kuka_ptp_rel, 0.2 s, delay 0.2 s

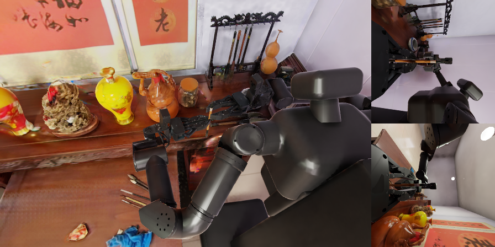R joints -63 -25 83 -118 -60 5 17, 213 263 541, -28 96 0, 96 28 0, 31. L joints 54 38 47 -124 56 -5 -84, 214 273 489, 24 -97 -4, -97 -24 -2, 9. Camera -285 424 1173, 58 -7 -81, -12 -99 0

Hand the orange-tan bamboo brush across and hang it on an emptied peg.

R: PTP_REL {A1 -0.02, A2 -0.01, A3 0.01, A4 0.18, A5 0.01, A6 -0.16, A7 0.42}
R: GRIP(0.0)
L: PTP_REL {A1 0.01, A2 0.02, A3 0.00, A4 -0.03, A5 0.02, A6 -0.03, A7 -0.09}
L: GRIP(0.0)
